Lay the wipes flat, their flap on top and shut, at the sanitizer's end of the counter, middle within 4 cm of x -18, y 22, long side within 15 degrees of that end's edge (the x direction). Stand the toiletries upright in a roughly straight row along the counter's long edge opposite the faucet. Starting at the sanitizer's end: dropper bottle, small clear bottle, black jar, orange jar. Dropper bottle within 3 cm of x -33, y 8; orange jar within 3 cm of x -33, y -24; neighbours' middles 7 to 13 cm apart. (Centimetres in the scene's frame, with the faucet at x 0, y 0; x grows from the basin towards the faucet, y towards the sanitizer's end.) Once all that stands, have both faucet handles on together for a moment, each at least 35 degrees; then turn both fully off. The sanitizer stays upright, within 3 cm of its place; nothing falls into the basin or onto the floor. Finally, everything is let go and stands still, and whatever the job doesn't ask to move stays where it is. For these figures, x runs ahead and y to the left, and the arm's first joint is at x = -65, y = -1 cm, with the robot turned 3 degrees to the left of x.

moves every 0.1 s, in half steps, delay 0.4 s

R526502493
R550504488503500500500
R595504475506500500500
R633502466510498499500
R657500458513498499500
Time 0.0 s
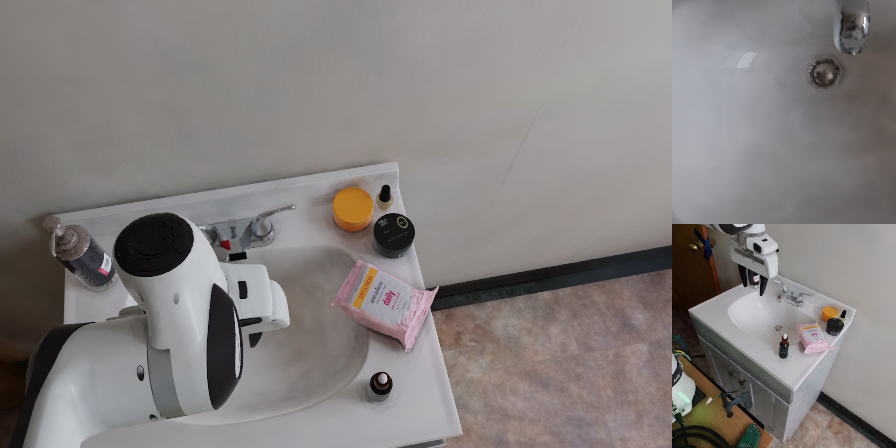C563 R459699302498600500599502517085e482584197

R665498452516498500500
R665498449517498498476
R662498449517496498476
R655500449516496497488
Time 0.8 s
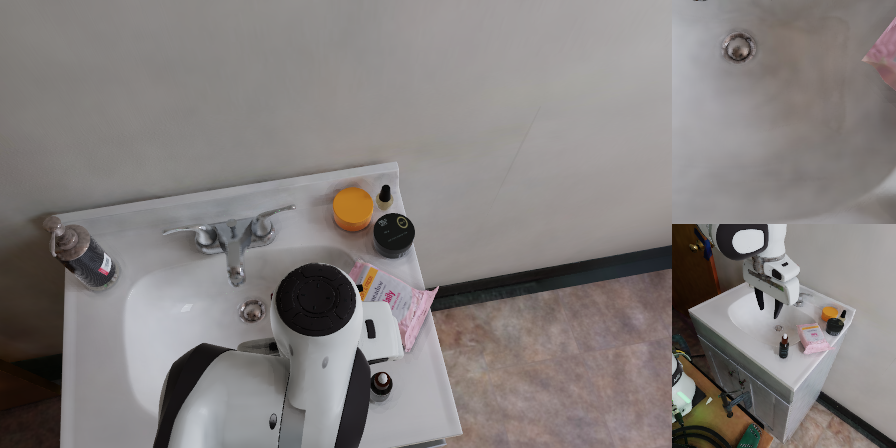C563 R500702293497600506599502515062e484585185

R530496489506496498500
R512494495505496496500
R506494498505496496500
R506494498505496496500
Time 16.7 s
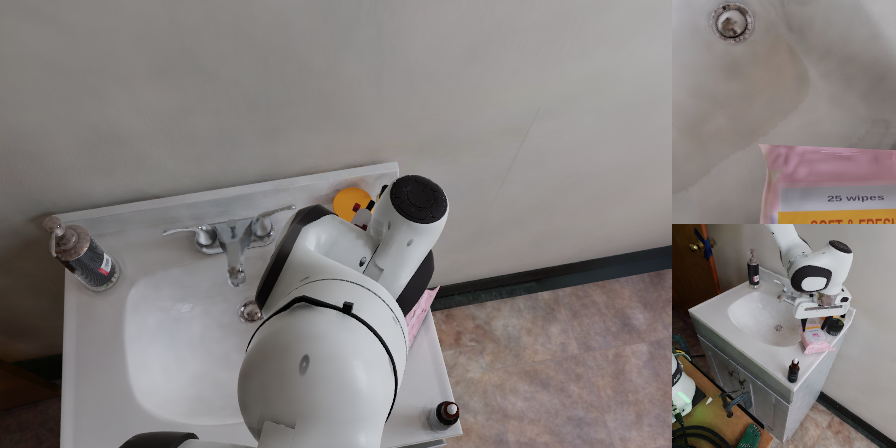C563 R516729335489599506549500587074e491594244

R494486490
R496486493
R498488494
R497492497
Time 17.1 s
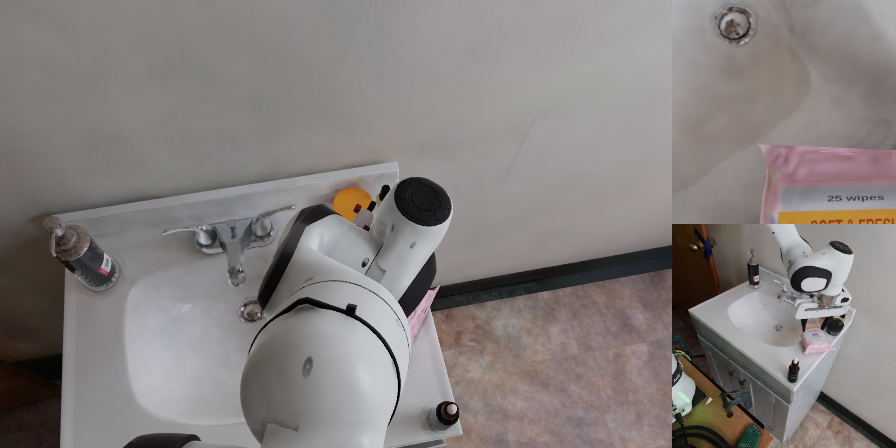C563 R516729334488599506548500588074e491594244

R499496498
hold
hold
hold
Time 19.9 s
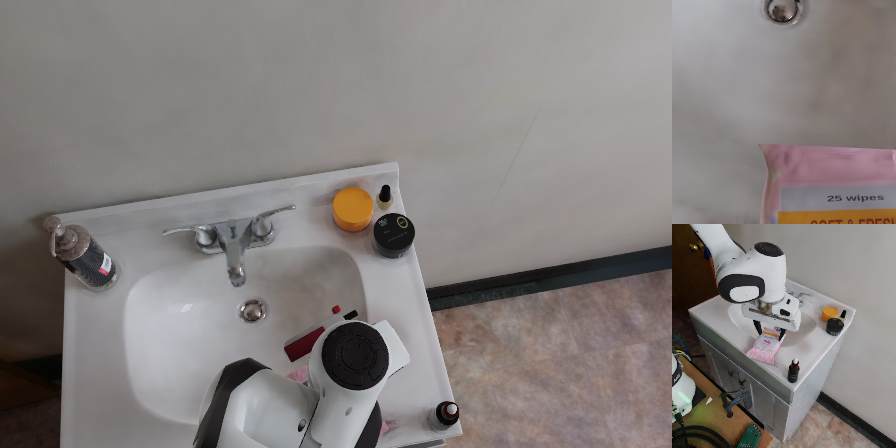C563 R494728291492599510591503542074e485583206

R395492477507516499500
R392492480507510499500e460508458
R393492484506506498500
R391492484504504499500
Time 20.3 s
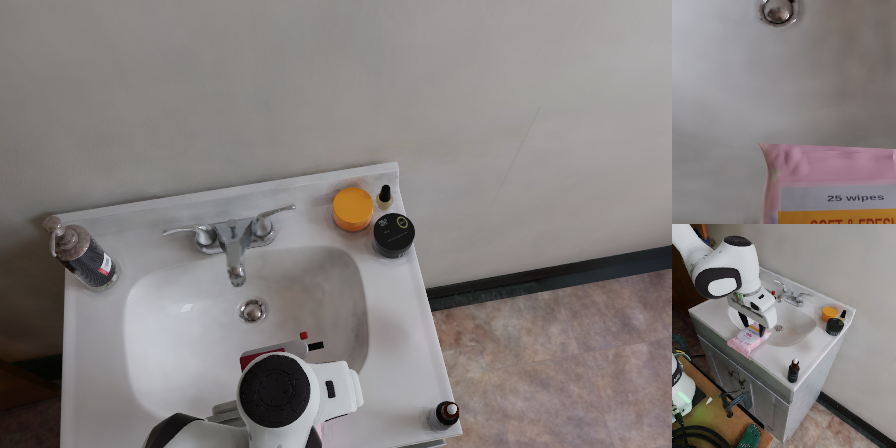C563 R480728285496599511598502520074e480584199

R384492489
R376492494
R371492501
R366496505
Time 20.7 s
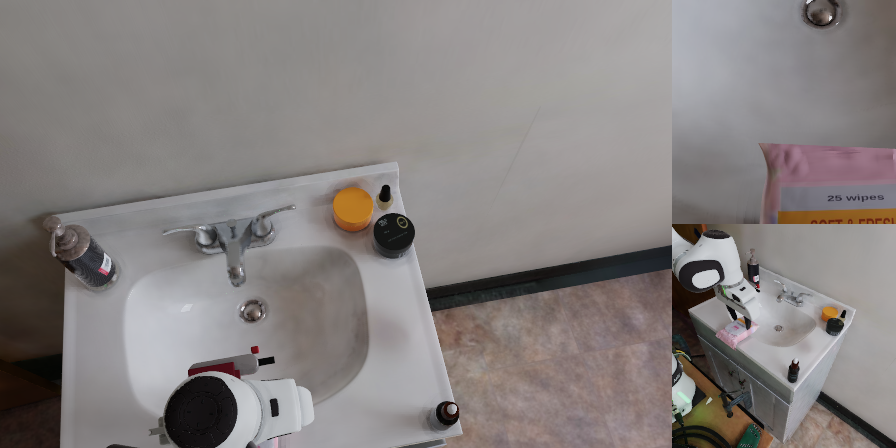C563 R462728281498599513599500517074e473585193

R365498512
R364502518
R368502531497504503500
R370502539495504504500
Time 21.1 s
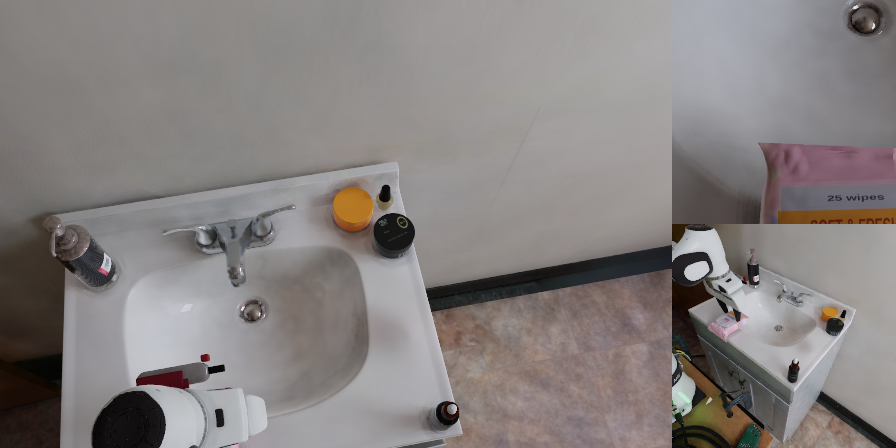C563 R446727279499599515599499517074e470585192

R373502555495504507500
R377502565495504507500
R397504561491504508500
R413498565494506511500
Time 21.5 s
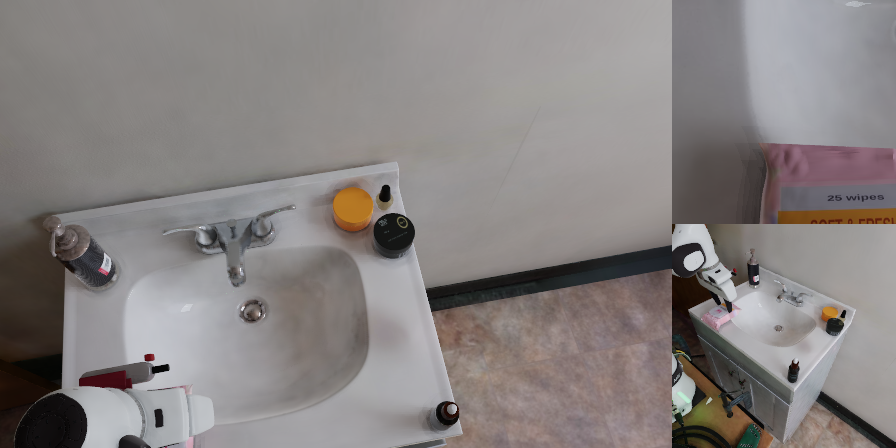C563 R429727281500599516599497517074e467586199

R414492578495506515500
R421490585495506518500
R426496586492506515500
R439504585491506511500
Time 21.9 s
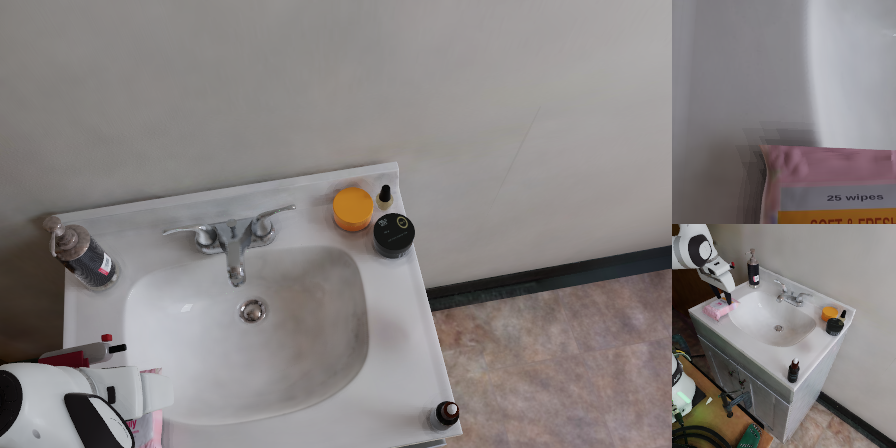C563 R418728289504599516598493518074e468586215

R446508584494504508500
R453508581495502507500
R459508578
R468508555
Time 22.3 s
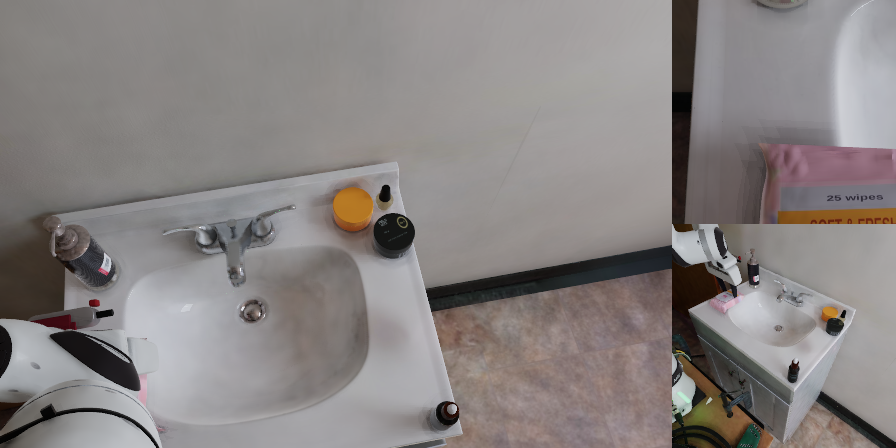C563 R412726300500599516599497516074e479589232

R472508535
R478514517
R479520510
R482524507
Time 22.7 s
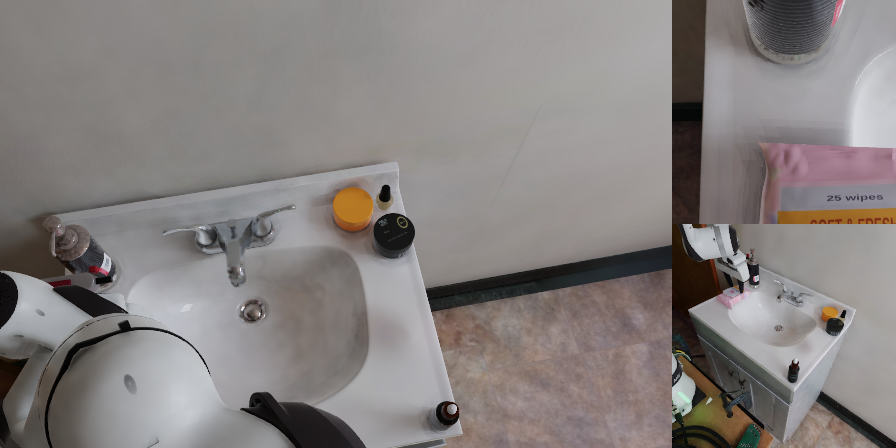C563 R408726312498599514599500515074e483594245

R482528507
R482524507
R482518507
R484514506
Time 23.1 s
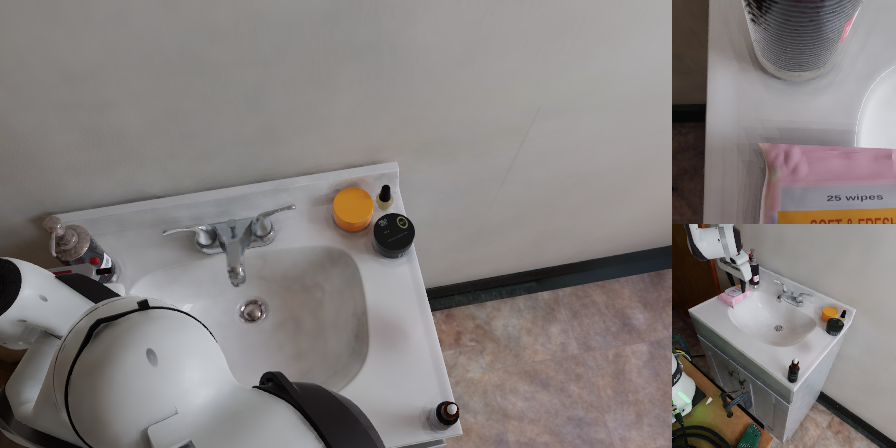C563 R407727313497599513599501516074e484596248

R484512506
R484510506501502502514
R484510506501502502509
R486510505501502502505
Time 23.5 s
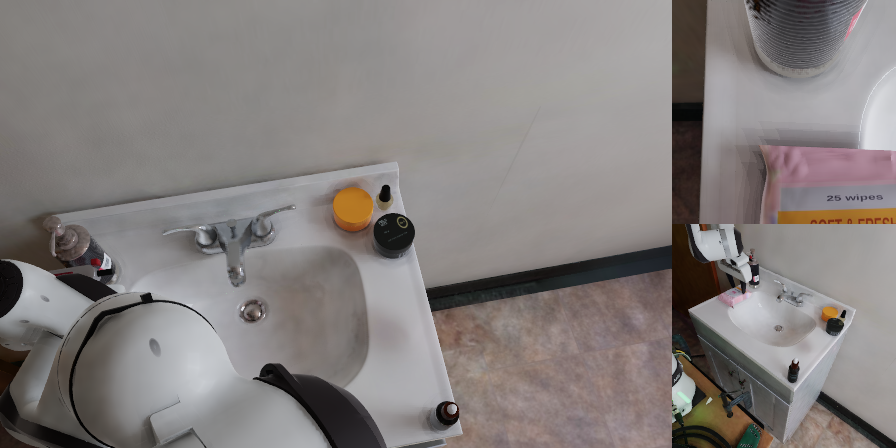C563 R407729314498599513599500516074e484597249

R489508502
R493506501
R496504498
R501488492
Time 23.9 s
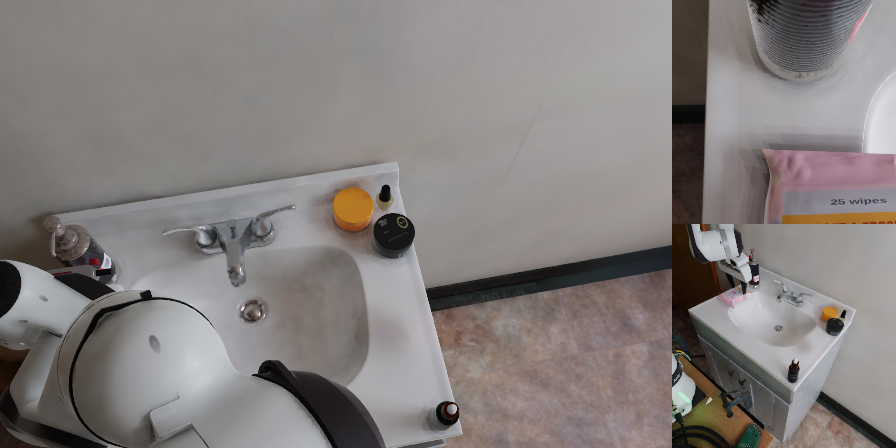C563 R406730314498599514599500515083e483598250

R504470483
R506464468492500499500
R512460453485500498500
R524464445478498493500
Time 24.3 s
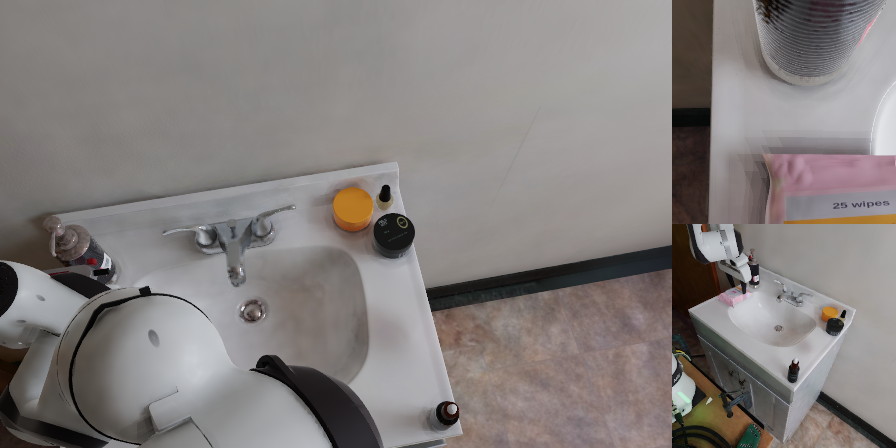C563 R405730315498599514599500515083e483598251

R531470441476496491500
R531478457484496490500
R527482471492496494500
R525486480498496494494
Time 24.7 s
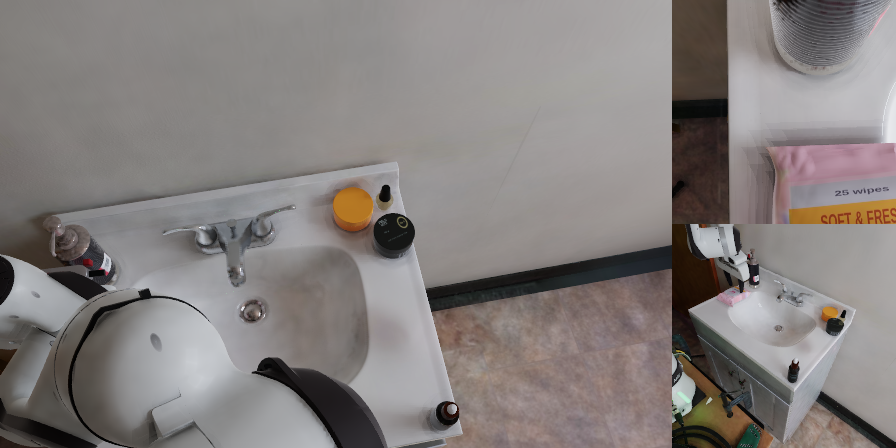C563 R403727311496600507599503513083e484598250

R524486485498496494494
R524486487500496494488
R524486487500496494488
R521486490500496494488
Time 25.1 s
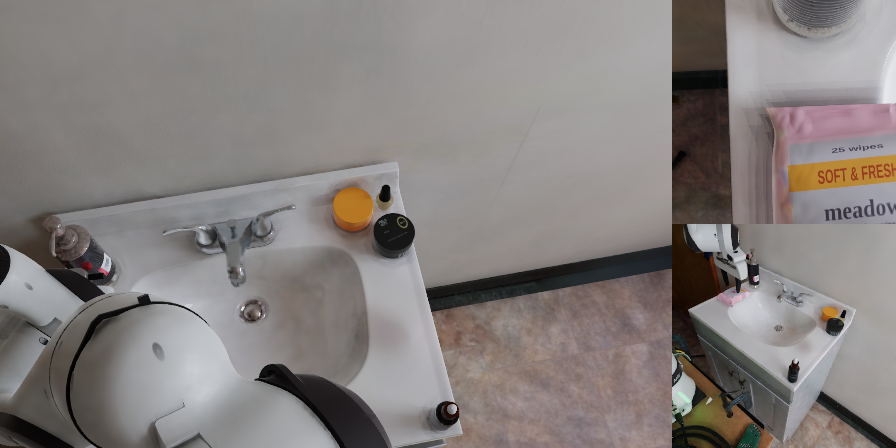C563 R404726307497600500599503513080e485597249

R516490494502498496488
R509492498502498496488
R503496500502500499492
hold
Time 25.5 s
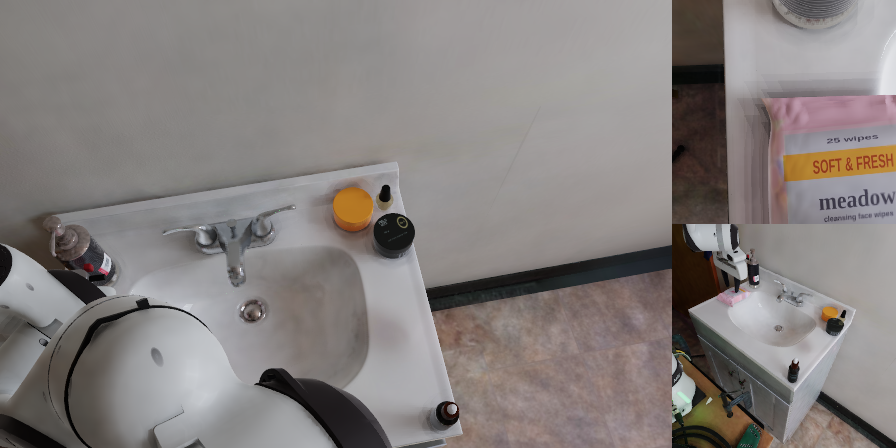C563 R406725305498600499599502514064e485596247

hold
R497502503
R496502501
R496512501
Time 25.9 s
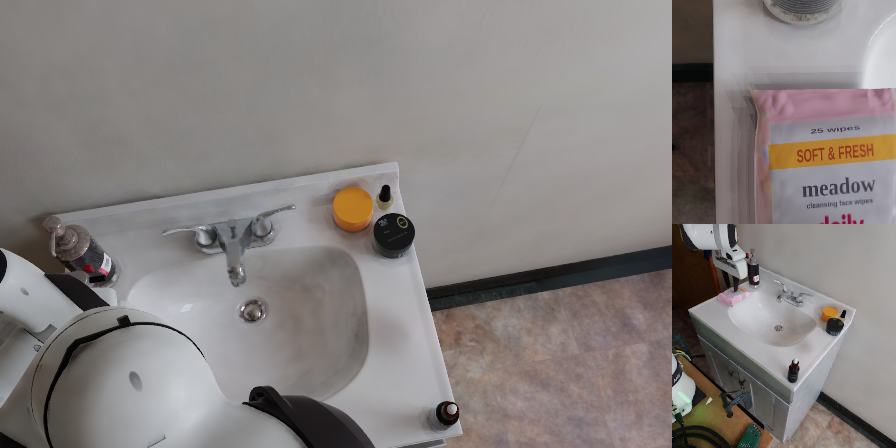C563 R407724305501600500599499515052e484594244

R496520501
R496530501
R494536502
R490540504
R486542505
R486534505
R484526506
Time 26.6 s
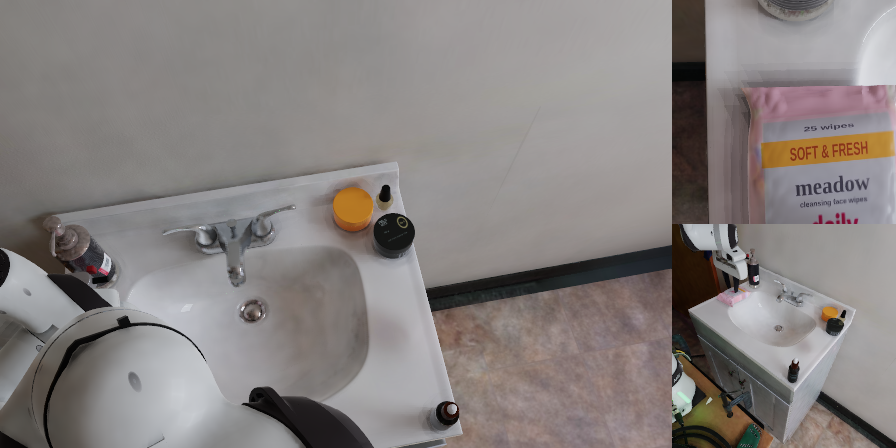C563 R409725305501600499599499515051e484595245

R484518506
R486516505
R486516505
R486516505
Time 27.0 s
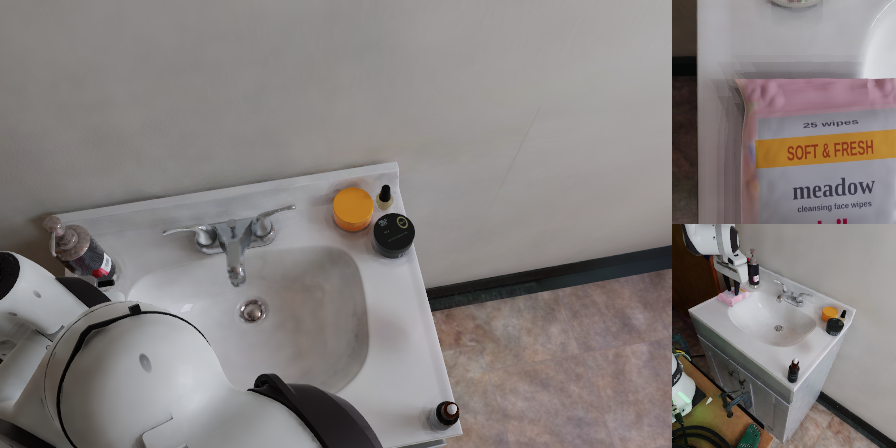C563 R409729304501600499599499516051e484596247

R487516503
R491516502
R494516500
R496516498
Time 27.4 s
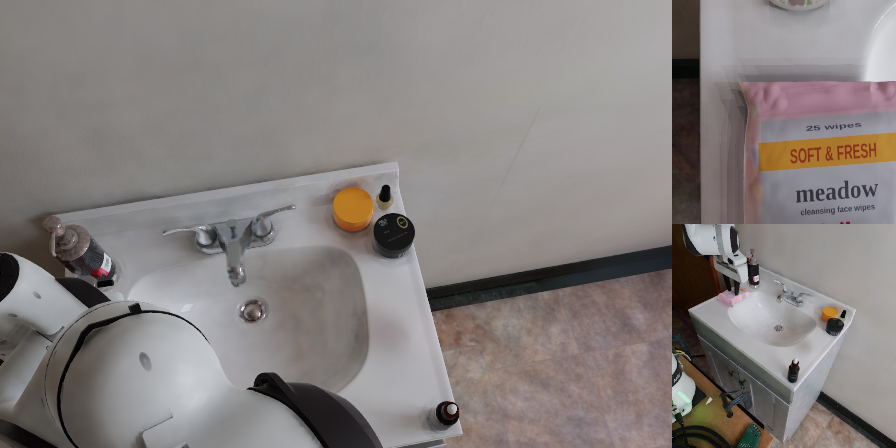C563 R408729305501600500599499515051e484596247

R496514498
R496514498
R496514498
R496514498
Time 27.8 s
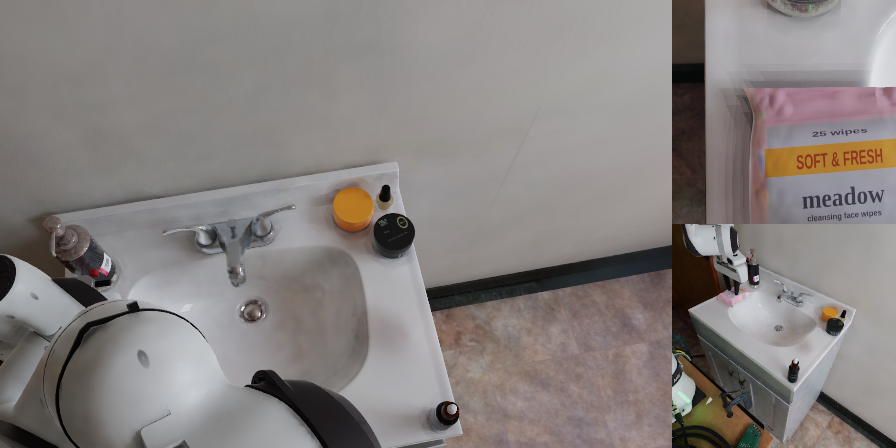C563 R407729305501600501599499515051e484596247

R496514498
R496514498
R496514498
R496514498
R496506498
R496496498
R496486498
R496478498
R497450497
R500422500
R546400495500496497500
R570400492500492494500
R596422488505490490500
R641454475508488482500
R675472466511486479500
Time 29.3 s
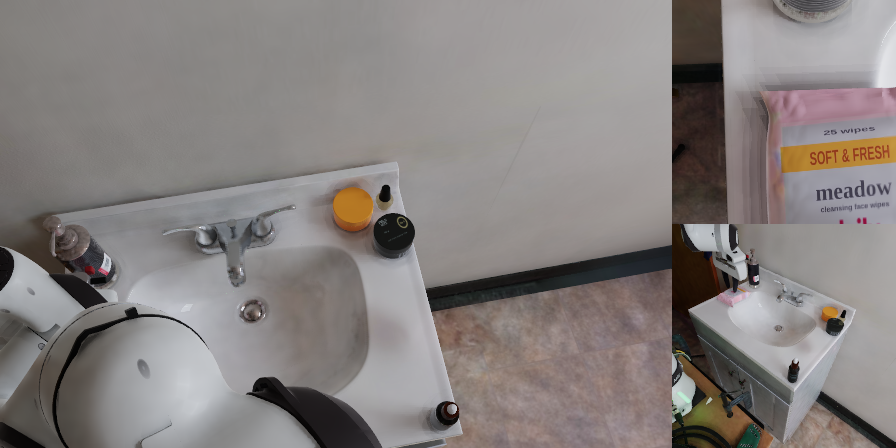C563 R405721305495600498599505514051e482593241

R699466464514484480500e387500285
R702450467515484487500
R694448463512484492510
R684456456507484496510
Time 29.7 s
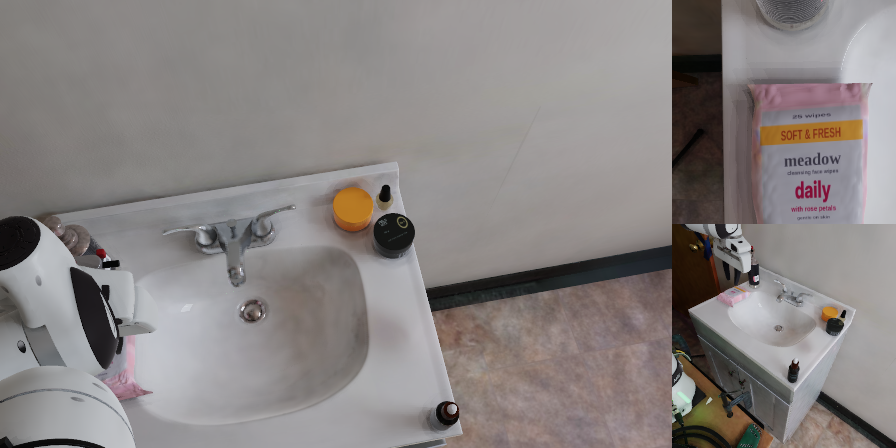C563 R415712303492600494598508517051e475587222

R680466451503484497506
R675472448502484499500
R671478449500484500500
R668480449500484500500
